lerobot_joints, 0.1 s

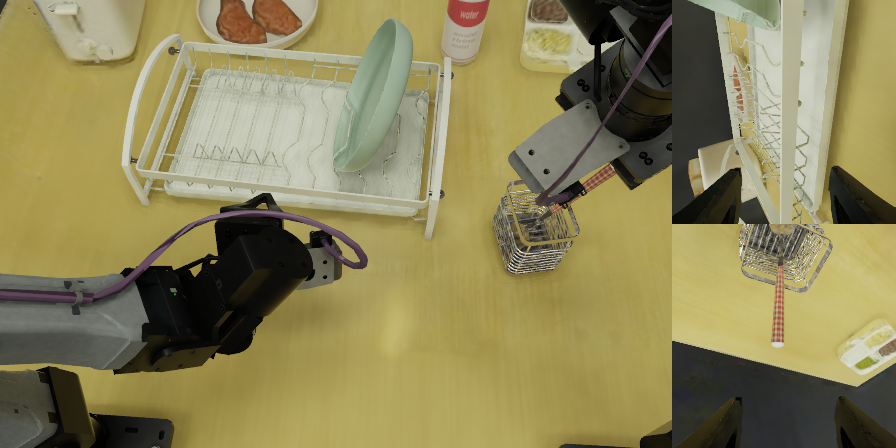R joints 30 83 90 -85 20 -95, 266 -222 267, 34 -20 -92, 80 57 17, 47. L joints -60 77 24 8 -49 54, 255 124 112, 89 -3 -46, -46 2 -89, 44. Camera -78 -4 708, 48 6 -87, 7 -100 -4
{"right_j1.pos": 30.2, "right_j2.pos": 83.5, "right_j3.pos": 90.3, "right_j4.pos": -84.7, "right_j5.pos": 20.3, "right_j6.pos": -95.3, "right_grip.pos": 53, "left_j1.pos": -59.7, "left_j2.pos": 77.1, "left_j3.pos": 24.3, "left_j4.pos": 8.5, "left_j5.pos": -48.9, "left_j6.pos": 53.8, "left_grip.pos": 50}

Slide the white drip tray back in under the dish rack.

{"right_j1.pos": 30.2, "right_j2.pos": 83.5, "right_j3.pos": 90.3, "right_j4.pos": -84.7, "right_j5.pos": 20.3, "right_j6.pos": -95.3, "right_grip.pos": 53, "left_j1.pos": -59.5, "left_j2.pos": 76.9, "left_j3.pos": 24.4, "left_j4.pos": 6.9, "left_j5.pos": -48.7, "left_j6.pos": 54.0, "left_grip.pos": 50}
